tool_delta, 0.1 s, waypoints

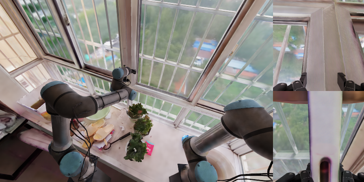R 968 353 428, 28 71 65, 92 0 -40, 51. L -26 668 878, 30 50 81, -94 0 34, 64. Camera 1431, 2 74 67, 100 -3 0

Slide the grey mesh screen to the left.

R477499516500497500460 L499500500500500500499
